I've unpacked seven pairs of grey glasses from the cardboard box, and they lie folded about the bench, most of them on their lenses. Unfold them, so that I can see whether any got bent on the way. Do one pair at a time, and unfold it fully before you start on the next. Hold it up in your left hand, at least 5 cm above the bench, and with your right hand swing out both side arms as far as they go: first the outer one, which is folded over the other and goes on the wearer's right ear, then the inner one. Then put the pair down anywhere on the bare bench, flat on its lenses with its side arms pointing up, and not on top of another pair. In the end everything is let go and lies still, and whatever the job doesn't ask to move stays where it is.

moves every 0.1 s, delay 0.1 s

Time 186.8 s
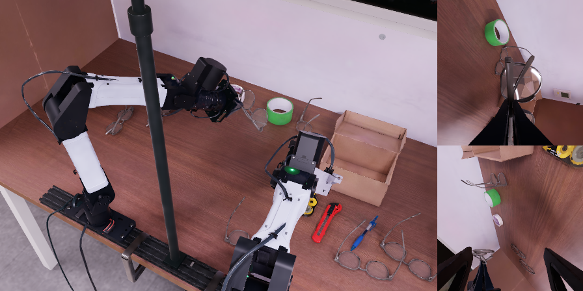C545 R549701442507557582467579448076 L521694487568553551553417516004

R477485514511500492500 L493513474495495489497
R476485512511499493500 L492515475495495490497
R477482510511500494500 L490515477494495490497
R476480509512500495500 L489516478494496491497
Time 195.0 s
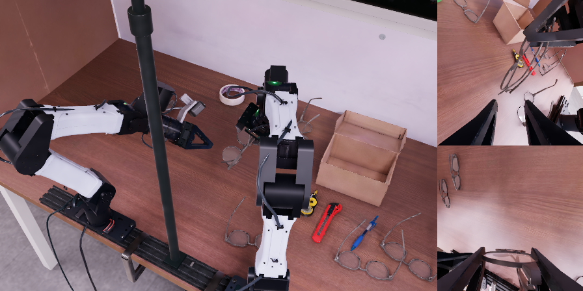C545 R524703465463586537582548469049 L500706459588547495527441424030

R493491497501478504490 L500503486512522492500
R494492500503484504490 L505503487509517493500
R495494499502489503490 L507502488507512495500
R496494499501492503490 L507503489505510496500
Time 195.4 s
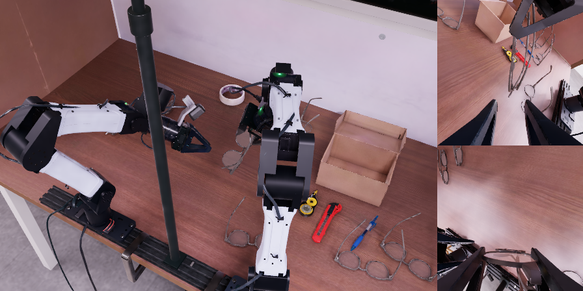C545 R522702463456585528585549483049 L501706457589543486511450414030

R497495500501494503490 L506504490503508497500
R497495501501496503490 L506505493501505499500
R497495502501498503490 L506505494499502500500
R497494502501498503490 L506504496
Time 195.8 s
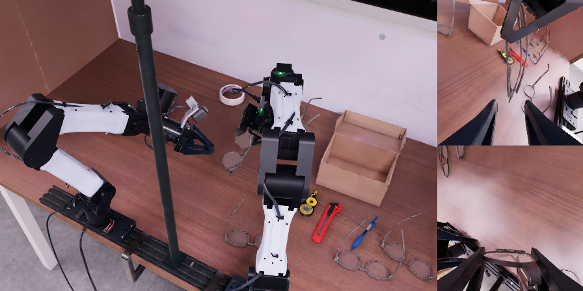C545 R522702462455585527586549486049 L503706455590541483505453412030

R498494502500499503490 L503505499
R498495502500499503490 L501506500
R498495502501499503490 L500505500
R498495502501499503490 L500505499
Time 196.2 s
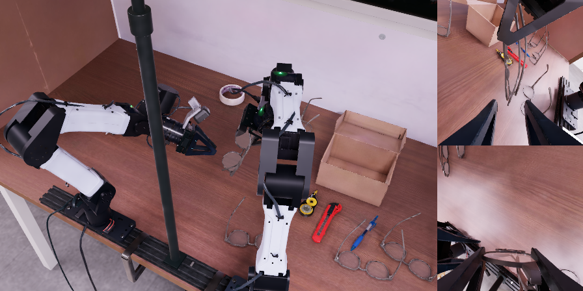C545 R522702462455585526586550487049 L504706455590541483505453412030

R498495502501499503490 L500504499
R498495502501499503490 L500504499
R498495502 L500504499
R498495502 L500504499
R498495502 L500504499
R498497501 L500504499
L500504499
